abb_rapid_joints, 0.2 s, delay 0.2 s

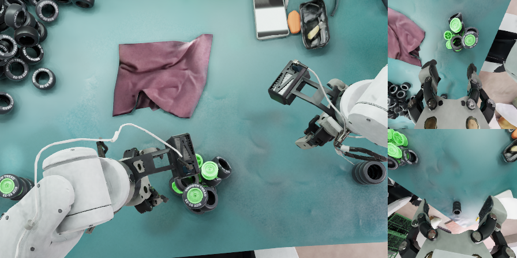R joints -47 -32 40 -116 -30 1 84, 349 -226 171, 12 13 -98, 74 -67 0, 120. L joints 76 -59 -54 -124 50 -30 -86, 266 85 156, 7 -36 -93, -98 -20 0, 69. Camera 225 17 960, 16 -1 -99, -9 -100 0
T_ROB_R: MoveAbsJ [-47.3,-31.8,40.1,-116.4,-29.7,0.7,83.8], vmax, fine, tool0;
T_ROB_R: g_MoveTo 120.2;
T_ROB_L: MoveAbsJ [75.5,-58.6,-53.7,-124.3,50.3,-30.1,-86.4], vmax, fine, tool0;
T_ROB_L: g_MoveTo 68.6;

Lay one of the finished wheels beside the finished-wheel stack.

T_ROB_R: MoveAbsJ [-45.0,-30.8,37.2,-116.4,-28.4,1.4,82.3], vmax, fine, tool0;
T_ROB_L: MoveAbsJ [61.6,-62.0,-30.7,-119.9,52.3,-24.2,-87.2], vmax, fine, tool0;
T_ROB_L: g_MoveTo 67.4;
